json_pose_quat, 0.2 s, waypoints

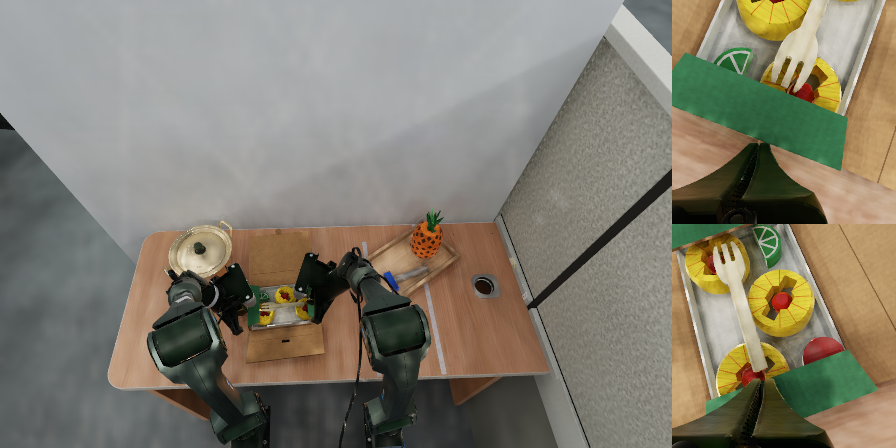R 284 14 52, 4 48 -88, 97 -24 -9, 0. L 267 195 33, 12 -35 -93, -88 -47 6, 0. Camera -122 -37 1001, 56 -2 -83, -3 -100 0
{"right": {"position": [0.284, 0.014, 0.052], "rotation": [0.186, -0.771, -0.586, -0.167], "gripper": 0.000}, "left": {"position": [0.267, 0.195, 0.033], "rotation": [0.121, 0.845, -0.501, 0.143], "gripper": 0.000}}

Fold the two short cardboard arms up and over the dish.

{"right": {"position": [0.286, 0.013, 0.049], "rotation": [0.179, -0.773, -0.585, -0.169]}}
